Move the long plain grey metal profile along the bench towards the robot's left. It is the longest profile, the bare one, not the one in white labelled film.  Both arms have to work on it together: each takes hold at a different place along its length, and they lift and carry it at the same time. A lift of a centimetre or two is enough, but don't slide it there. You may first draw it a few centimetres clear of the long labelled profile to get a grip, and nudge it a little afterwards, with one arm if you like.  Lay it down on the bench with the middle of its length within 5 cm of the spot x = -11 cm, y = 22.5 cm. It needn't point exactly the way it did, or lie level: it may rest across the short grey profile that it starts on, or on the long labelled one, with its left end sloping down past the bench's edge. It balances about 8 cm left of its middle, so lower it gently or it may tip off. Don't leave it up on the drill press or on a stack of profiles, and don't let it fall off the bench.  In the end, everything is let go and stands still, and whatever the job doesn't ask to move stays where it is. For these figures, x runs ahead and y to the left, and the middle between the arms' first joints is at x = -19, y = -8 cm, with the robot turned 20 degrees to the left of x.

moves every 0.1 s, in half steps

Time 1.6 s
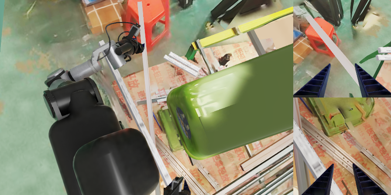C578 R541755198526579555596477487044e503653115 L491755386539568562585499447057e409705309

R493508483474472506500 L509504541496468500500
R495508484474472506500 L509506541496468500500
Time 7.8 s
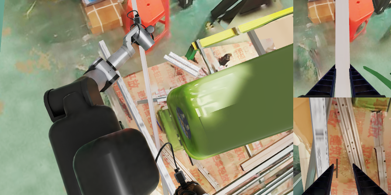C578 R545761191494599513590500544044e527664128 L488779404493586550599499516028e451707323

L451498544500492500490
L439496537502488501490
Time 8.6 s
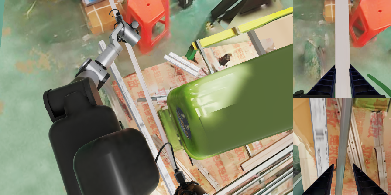C578 R545761191494599513590500544044e527664128 L464780407483586548594499535028e440708322

L460500485499492502490
L475500491499494502490
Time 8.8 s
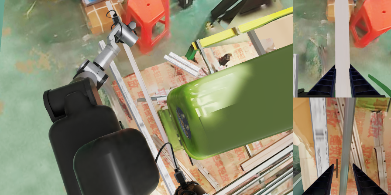C578 R545761191494599513590500544044e527664128 L461780405482586547593499538028e438708321

L482500495
L490498497
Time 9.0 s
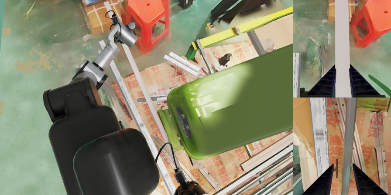C578 R545761191494599513590500544044e527664128 L460780405481586547592499538028e438709320

L494498499
hold
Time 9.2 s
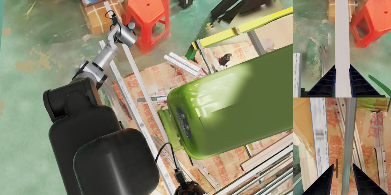C578 R545761191494599513590500544044e527664128 L460780405481586547592499538028e437709320

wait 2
R511520506500504500500
R520540509501510498500
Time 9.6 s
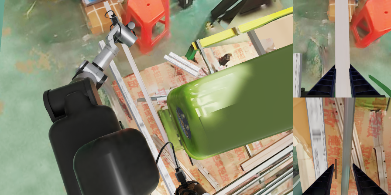C578 R546764191495599513590499543044e528666129 L459780405481586547592499539028e437709320

R519550508500510500500
R512552507500508500500
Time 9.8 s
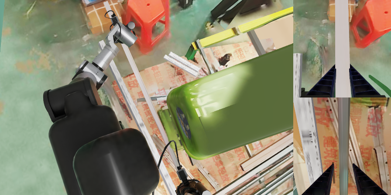C578 R548769192495599513592499540044e528671131 L459780405481586547592499538028e437709320

R507548504
R498542499
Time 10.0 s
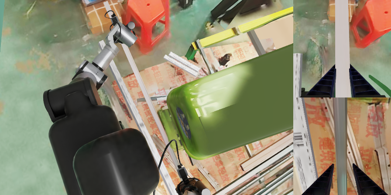C578 R549773192496599514592499539044e527674132 L459780405481586547592499538028e437709320

R496534498
R496530500
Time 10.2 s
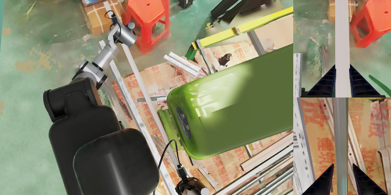C578 R549777192496599513592499539044e527676133 L459780405481586547592499538028e437709320

R497524501499500502495
R496518500499500502495
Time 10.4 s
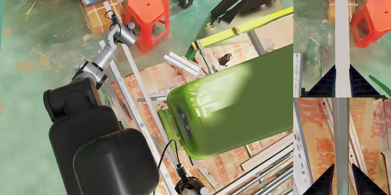C578 R549779192495599513592499539041e527677133 L459780405481586547592499538028e437709320

R500510500500500500495
R499508502
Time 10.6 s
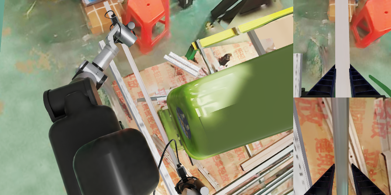C578 R549780192495599513592499539039e526678134 L459780405481586547592499538028e437709320

R497506501500500500461
R497502501500500500462
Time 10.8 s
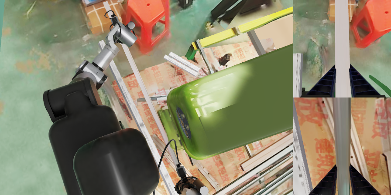C578 R549780192495599513592499539028e526678134 L459780405481586547592500539028e437709320

R500500500500500500473
R500500500500500500473
R499500502500500500473
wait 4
R500494500 L502494501
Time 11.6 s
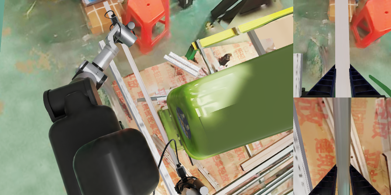C578 R549780192495599513592499539028e526678134 L459780405481586547592500539028e437709320

R500486500 L502486501
R498478504 L499478502
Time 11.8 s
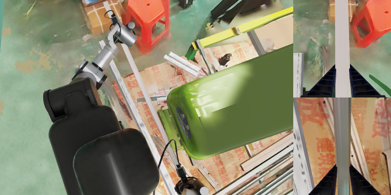C578 R548779192495599512592500539028e526677133 L459779405481586547592500538028e437709320

R499474506 L495474504
R490476515 L479478509503498499490
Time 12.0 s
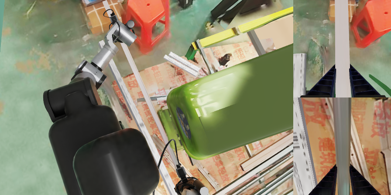C578 R548776192495599512592500539028e527676133 L458777405481586547592500539028e435708320

R483478523 L466484513
R469482536502496501490 L443494521500496500490
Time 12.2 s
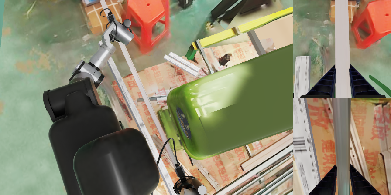C578 R546774194495599512592500539028e527677133 L454776406481586546592499539028e433708320

R463482543 L430500528500494500490
R454480550502494501490 L423512533498494499490
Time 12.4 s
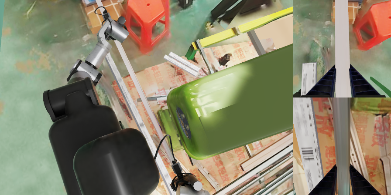C578 R542773198495599512592500540028e527679135 L447777409480587546591499541028e430707322

R454480552503494499490 L424522536
R457480554 L433530539498496499490
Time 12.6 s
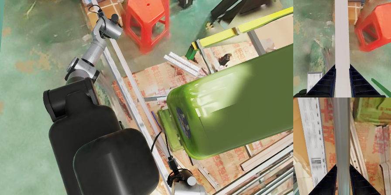C578 R537771203495599512591499541028e528681137 L440780412481587545591499542028e429705324

R462480552 L447536539
R476484544 L468536535498498499490
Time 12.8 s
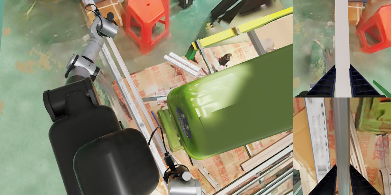C578 R534769208495599512591500542028e528684140 L435784416480588544591499542028e430702327

R484488534500498500490 L479534527
R489492524 L488530518496498498490
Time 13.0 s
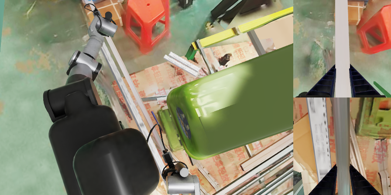C578 R532768211495599512591500542028e529686142 L433788418481588543590499543028e433700330

R493496517 L495528513
R497500510 L501520507
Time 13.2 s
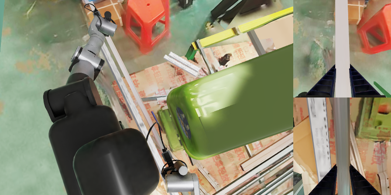C578 R532768212495599512591500542028e529687143 L433791419481589542590499543028e436698333

R500504504 L501516503
R500506504 L501508503
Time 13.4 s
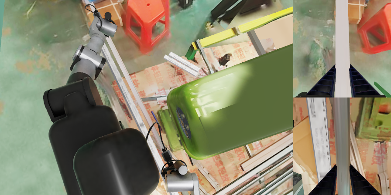C578 R532769212495599512591500542028e529687143 L433793419481589542590499543028e437697334

R499506502 L501504503
R498506504 L503502504
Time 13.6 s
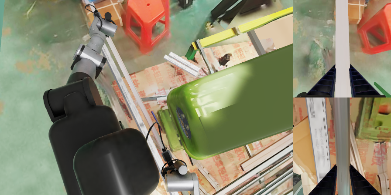C578 R532769212495599512591499543028e529687143 L433793419481588543590499543028e438697335

R499506502 L502504501
R500506500
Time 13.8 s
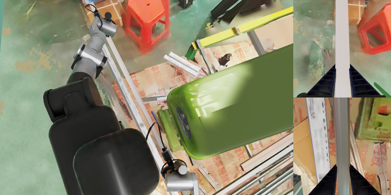C578 R532769213495599512590499543028e529687144 L433793420481588543590499543028e439696335

R499504497
R499504497
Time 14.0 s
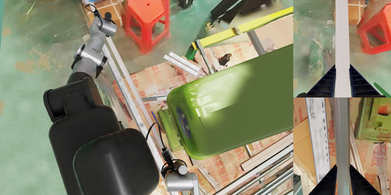C578 R532769213495599512590499543028e529687144 L433793420481588543590499543028e439696335

R499504497
R499504497
R499504497
R499504497
R499504497
R499504497500500500515 L501502498498500499519
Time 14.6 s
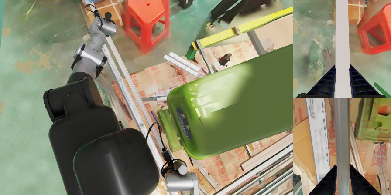C578 R532769213495599513590499543029e529688144 L433793420481588543590499543029e439696335

R499504497500500500515 L501502498498500499519
R499504497500500500512 L501502498500498500516
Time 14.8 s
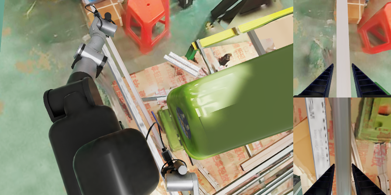C578 R532769213495599513590499543041e529688143 L432793419481589542590499543045e439696336

hold
L504498502
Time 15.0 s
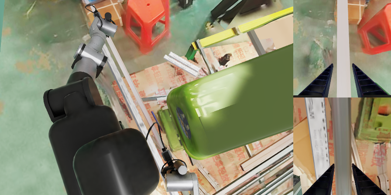C578 R532769213495599513590499543041e529688143 L432793419481588543590499543046e439696336

L504498500
hold
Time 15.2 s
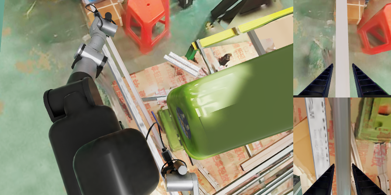C578 R532769213495599513590499543041e529687143 L433793420481588543590498543046e439696335

R501488494 L502482496
R503474490 L499466493504500502500
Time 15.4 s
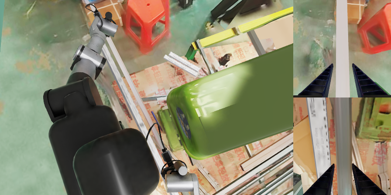C578 R532768211495599512590499543041e529686142 L433791419480588543590499543046e436698333

R514460478 L502446496512500504500
R522454464 L503434495516500509500
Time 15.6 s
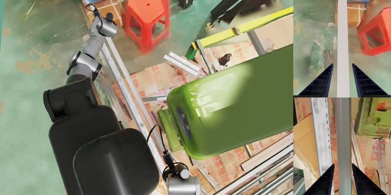C578 R533764208495599512590500543041e530682140 L433785418478586546590499544046e431702328

R527458455 L505434496520502509500
R524464456 L506440497522502510500
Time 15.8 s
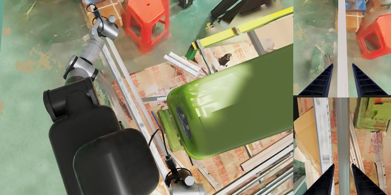C578 R536760203495599512590499543041e529677135 L433779418475581553590499543046e427704324

R518478471 L502464496514500508500
R508488489 L505482498505502503500
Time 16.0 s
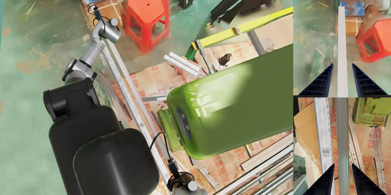C578 R537758201495599512591499543041e529673133 L434775418474578556590499543046e426705321

R503494495 L499492497504500502500
R505494496 L497492496
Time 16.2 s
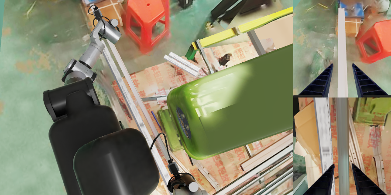C578 R537758200495599512590499543041e529672132 L434775417474578557590499543046e425706321

R504494497 L499494497502500501500
R503496499
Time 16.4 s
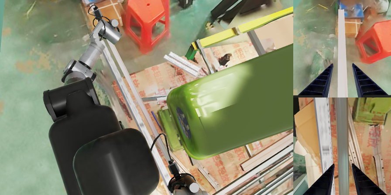C578 R538758200495599512590499543041e529672132 L434774417474577558591499542046e425706320

hold
hold
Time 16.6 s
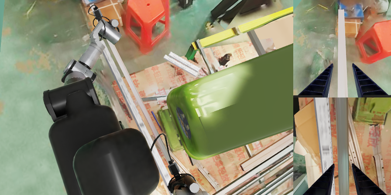C578 R538758200495599512590499543041e529672132 L434774417474577558591499542046e425706320

hold
hold
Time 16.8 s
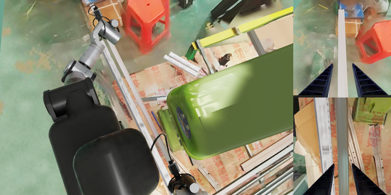C578 R538758200495599512591499543041e529672132 L434774417474577558590499543046e425706320

hold
hold
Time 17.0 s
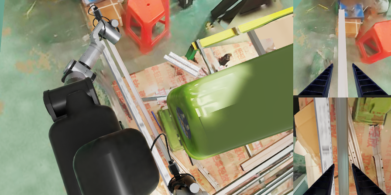C578 R538757200495599513590499543041e529672132 L434774417474577558590499543046e425706320

hold
hold
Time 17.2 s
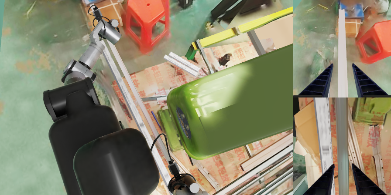C578 R538757200495599513590499543041e529672132 L434774417473577558590499543046e425706320

hold
hold
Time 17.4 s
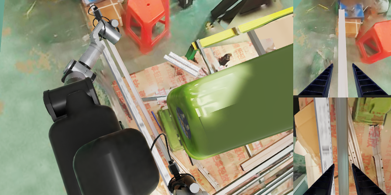C578 R538757200495599513590499543041e529672132 L434774417473577558590499543046e425706320

hold
hold
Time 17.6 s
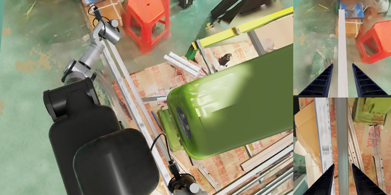C578 R538757200495599513590499543041e529672132 L434774417473577558590499543046e425706320

done
